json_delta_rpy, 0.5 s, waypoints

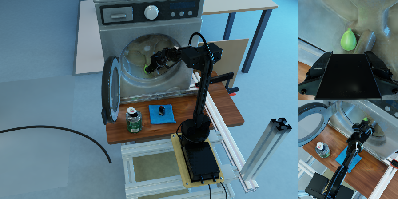R 346 92 155, 56 25 -79, 42 -91 2, 49. Camera -459 236 806, 69 -11 -72, -16 -99 0

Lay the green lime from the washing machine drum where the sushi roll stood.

{"arm": {"position": {"x": 12.1, "y": 6.5, "z": 2.8}, "rotation": {"roll": 4.7, "pitch": -0.8, "yaw": -3.9}}}
